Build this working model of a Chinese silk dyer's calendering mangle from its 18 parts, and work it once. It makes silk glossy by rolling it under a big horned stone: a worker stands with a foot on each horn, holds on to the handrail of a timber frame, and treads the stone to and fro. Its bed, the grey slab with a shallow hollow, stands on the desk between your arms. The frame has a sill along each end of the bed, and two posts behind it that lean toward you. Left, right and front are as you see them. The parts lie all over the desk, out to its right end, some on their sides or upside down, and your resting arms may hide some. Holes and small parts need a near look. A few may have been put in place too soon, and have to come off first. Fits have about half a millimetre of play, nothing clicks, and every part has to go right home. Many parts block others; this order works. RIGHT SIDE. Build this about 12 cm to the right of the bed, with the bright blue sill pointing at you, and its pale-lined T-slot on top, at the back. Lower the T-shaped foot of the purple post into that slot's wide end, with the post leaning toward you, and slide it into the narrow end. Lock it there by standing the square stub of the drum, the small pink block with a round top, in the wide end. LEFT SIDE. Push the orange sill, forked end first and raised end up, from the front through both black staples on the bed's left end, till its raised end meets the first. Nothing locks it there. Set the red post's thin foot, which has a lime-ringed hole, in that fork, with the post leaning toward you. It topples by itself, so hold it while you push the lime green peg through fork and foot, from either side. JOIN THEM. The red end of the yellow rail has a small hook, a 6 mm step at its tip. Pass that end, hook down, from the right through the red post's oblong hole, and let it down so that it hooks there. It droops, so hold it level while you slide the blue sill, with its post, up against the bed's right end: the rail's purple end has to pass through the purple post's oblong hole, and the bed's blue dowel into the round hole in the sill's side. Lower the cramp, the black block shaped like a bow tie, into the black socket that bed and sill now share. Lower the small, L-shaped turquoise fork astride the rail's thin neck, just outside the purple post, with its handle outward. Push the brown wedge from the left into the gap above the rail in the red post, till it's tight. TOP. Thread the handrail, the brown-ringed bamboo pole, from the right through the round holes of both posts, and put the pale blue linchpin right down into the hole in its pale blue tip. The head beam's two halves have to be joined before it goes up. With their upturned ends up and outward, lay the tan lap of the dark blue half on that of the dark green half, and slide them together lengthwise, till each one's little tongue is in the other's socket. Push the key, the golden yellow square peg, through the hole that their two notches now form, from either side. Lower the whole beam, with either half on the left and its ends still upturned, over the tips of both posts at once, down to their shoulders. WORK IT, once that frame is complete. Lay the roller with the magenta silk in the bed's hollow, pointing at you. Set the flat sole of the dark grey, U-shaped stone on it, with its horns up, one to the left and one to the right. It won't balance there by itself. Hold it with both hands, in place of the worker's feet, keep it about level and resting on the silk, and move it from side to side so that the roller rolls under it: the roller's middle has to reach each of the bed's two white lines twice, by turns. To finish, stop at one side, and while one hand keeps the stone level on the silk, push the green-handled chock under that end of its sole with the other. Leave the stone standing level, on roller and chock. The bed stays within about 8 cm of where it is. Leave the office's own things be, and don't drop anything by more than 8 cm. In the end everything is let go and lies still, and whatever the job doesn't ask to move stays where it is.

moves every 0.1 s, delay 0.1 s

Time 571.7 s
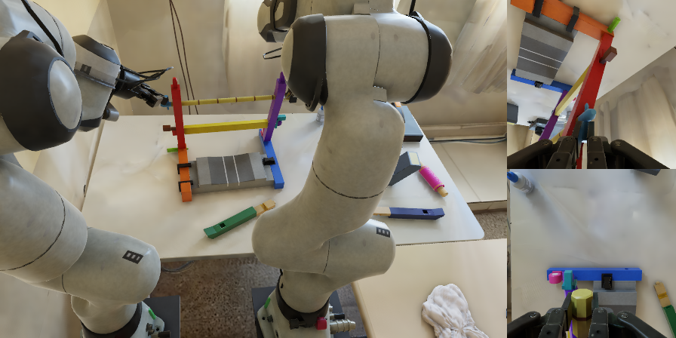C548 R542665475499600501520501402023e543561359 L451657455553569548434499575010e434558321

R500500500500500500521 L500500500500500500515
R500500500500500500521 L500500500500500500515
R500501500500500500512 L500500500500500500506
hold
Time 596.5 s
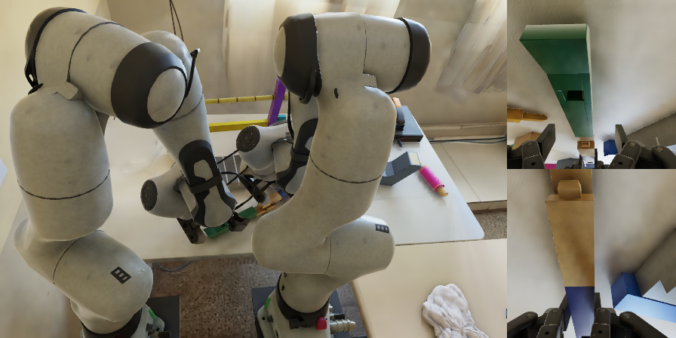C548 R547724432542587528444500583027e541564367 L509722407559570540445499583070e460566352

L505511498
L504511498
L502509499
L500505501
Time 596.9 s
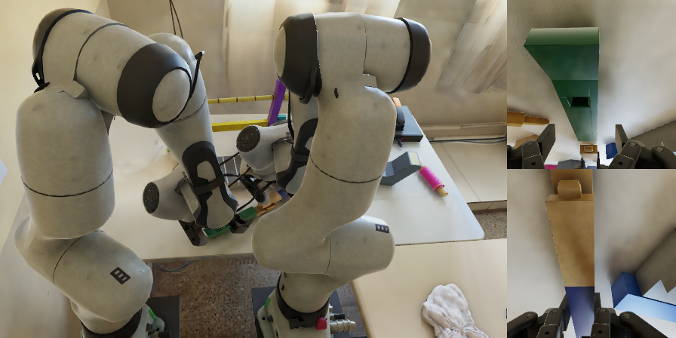C548 R547724432542587528444500583027e541564367 L511724407559570539445500583070e461567354

L499501502
L498498502
L498497501
L499497500
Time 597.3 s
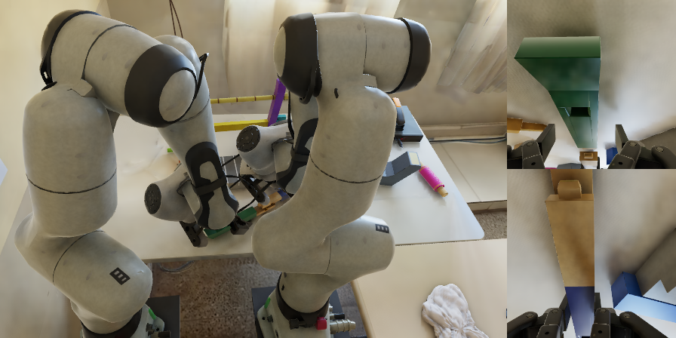C548 R547724432542587528444500583027e541564367 L511726407559571539444500583070e462568355

L500496499
L500496499
L500497499
L500497499
L499497499
L499497499
L499497499
L499497499
L499497499
L499497499
L499497499
L499497499
L500498499
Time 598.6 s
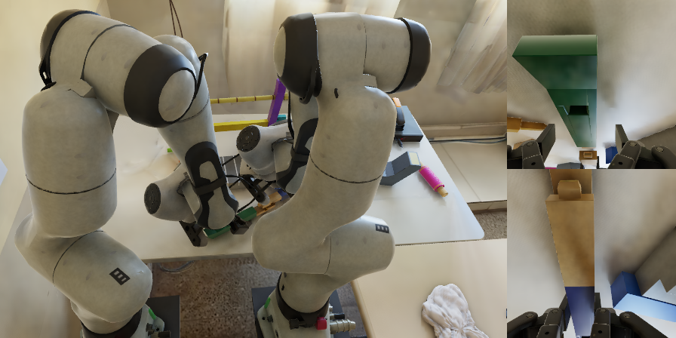C548 R547724432542587528444500583027e541564367 L511725407559570540444500583070e462568355

hold
L500500499500500500460
L500500500500500500460
L500501500500500500460
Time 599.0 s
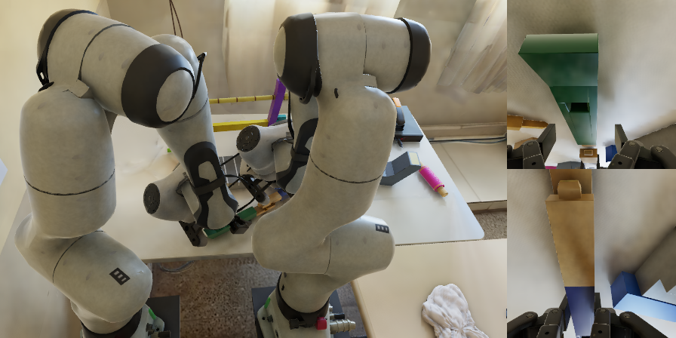C548 R547724432542587528444500583027e541564367 L511725407559570540444500583061e462567354

L500501500500500500460
L501500500500500500461
L500501500500500500472
L500501500500500500473
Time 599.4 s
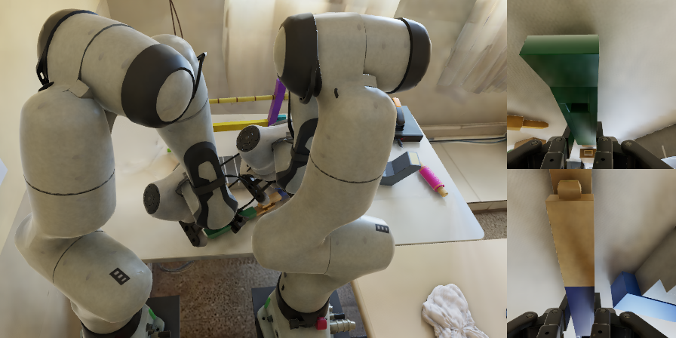C548 R547724432542587528444500583027e541564368 L511725407559570540444500583027e462567354

L500501500500500500473
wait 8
R499504499
R499506498500499499490
R499506498
R497507497
R496508496
R494507496
R494506495
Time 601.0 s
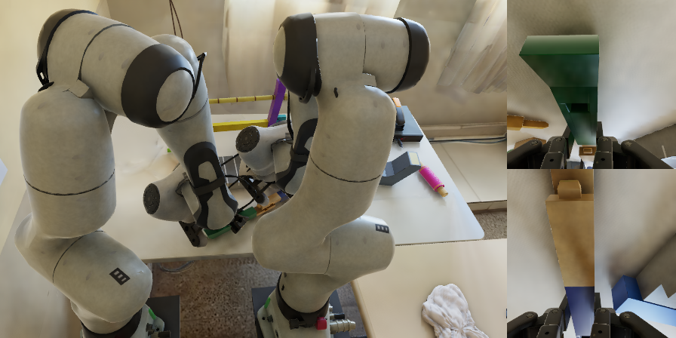C548 R546724431541587527444501583027e541565368 L511725407559570540444500583027e462567354

R495505496
R497504497
R498504498
R499504498
